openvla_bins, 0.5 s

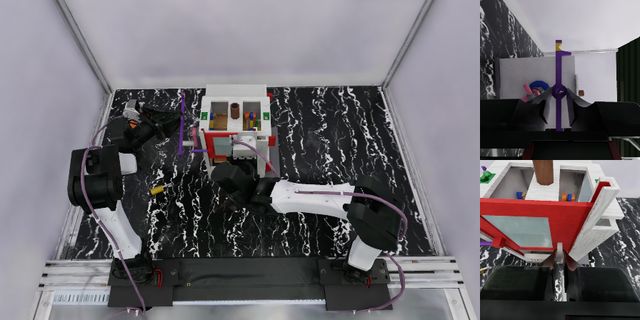R 13 -9 912, 2 -70 72, 100 -3 -6, 10. L -199 -136 981, 67 -65 35, 0 -48 -88, 30. Camera 959, -1 -52 -86

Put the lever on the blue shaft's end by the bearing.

128 128 128 128 128 128 0 136 132 129 126 129 127 0
